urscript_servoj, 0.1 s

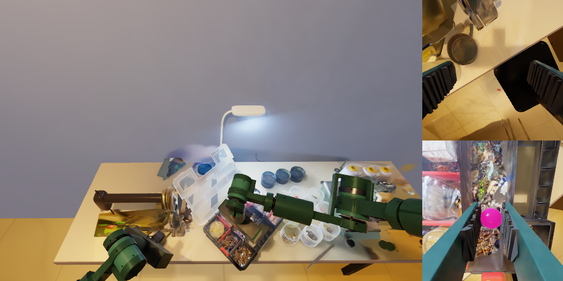R joints -52 94 28 -62 18 91 114, 373 -112 99, 18 -18 -97, -69 -72 0, 22. L joints 87 106 -60 -95 15 91 -13, 287 189 117, 22 -13 -97, -50 -86 0, 80. Torso joints 91. Base. Camera 58 -1 899, 71 1 -71, 1 -100 -1
servoj([-0.9132, 1.6463, 0.4869, -1.0755, 0.3124, 1.5844, 1.9939]) # right
rq_move(186) # right
servoj([1.5178, 1.8518, -1.0478, -1.6578, 0.2670, 1.5812, -0.2248]) # left
rq_move(0) # left
set_torso([0.091])
set_base([0.000, 0.000, 0.0000])

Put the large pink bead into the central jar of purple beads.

servoj([-0.9009, 1.6362, 0.4865, -1.1175, 0.3269, 1.6231, 1.9999]) # right
rq_move(195) # right
set_base([0.000, 0.000, -0.0003])
